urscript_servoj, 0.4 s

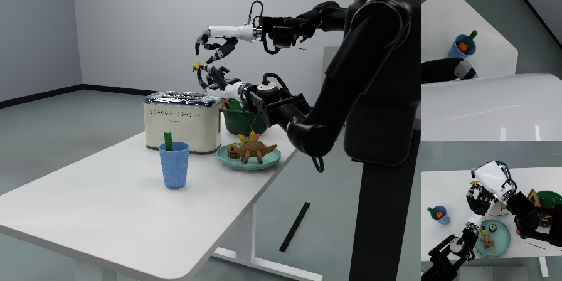R joints 91 -20 0 93 -88 -13 -38, 485 77 273, 21 77 -61, 73 29 62, 30, tips -45 121 184, -47 173 203, -49 123 148, -68 130 137, -88 137 128. L joints -23 -1 -49 -94 -41 4 -27, 496 79 243, 75 32 57, 65 -52 -56, 11, tips 37 118 189, 39 167 199, 43 125 148, 65 130 141, 85 134 133. Camera -102 1095 403, 46 -83 -31, -88 -48 0
servoj([1.5927, -0.3567, -0.0009, 1.6181, -1.5360, -0.2307, -0.6645]) # right
rq_move(172) # right
set_thumb([-0.045, 0.121, 0.184]) # right
set_index([-0.047, 0.173, 0.203]) # right
set_middle([-0.049, 0.123, 0.148]) # right
set_ring([-0.068, 0.130, 0.137]) # right
set_little([-0.088, 0.137, 0.128]) # right
servoj([-0.3943, -0.0154, -0.8594, -1.6326, -0.7141, 0.0648, -0.4680]) # left
rq_move(225) # left
set_thumb([0.037, 0.118, 0.189]) # left
set_index([0.039, 0.167, 0.199]) # left
set_middle([0.043, 0.125, 0.148]) # left
set_ring([0.065, 0.130, 0.141]) # left
set_little([0.085, 0.134, 0.133]) # left

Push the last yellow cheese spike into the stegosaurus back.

servoj([1.5923, -0.3585, 0.0004, 1.6195, -1.5371, -0.2314, -0.6665]) # right
rq_move(157) # right
set_thumb([-0.045, 0.122, 0.184]) # right
set_index([-0.047, 0.172, 0.203]) # right
servoj([-0.4029, -0.0029, -0.8559, -1.6318, -0.7168, 0.0583, -0.4709]) # left
rq_move(255) # left
set_thumb([0.037, 0.117, 0.189]) # left
